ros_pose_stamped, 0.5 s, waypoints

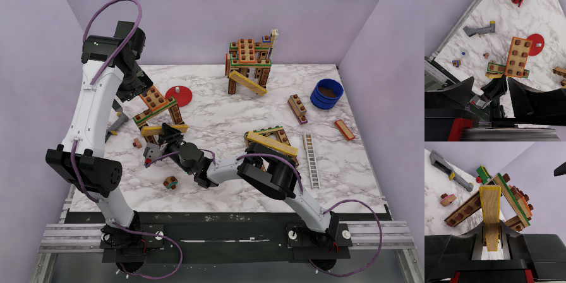R 342 223 115, 68 73 4, 41 -42 81, 31. L 353 291 274, 36 37 -85, 73 -69 1, 82. Camera -107 49 848, 48 -1 -88, -1 -100 0
right_pose: {position: {x: 0.3415, y: 0.2226, z: 0.1146}, orientation: {x: 0.439, y: 0.536, z: 0.719, w: 0.045}}
right_gripper: {position: 0.0312}
left_pose: {position: {x: 0.3527, y: 0.2914, z: 0.2745}, orientation: {x: -0.884, y: -0.382, z: -0.249, w: 0.102}}
left_gripper: {position: 0.0818}

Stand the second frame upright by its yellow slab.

right_pose: {position: {x: 0.3989, y: 0.2176, z: 0.1409}, orientation: {x: 0.475, y: 0.450, z: 0.744, w: 0.138}}
right_gripper: {position: 0.0000}
left_pose: {position: {x: 0.3507, y: 0.2919, z: 0.2751}, orientation: {x: -0.884, y: -0.382, z: -0.250, w: 0.101}}
left_gripper: {position: 0.0819}
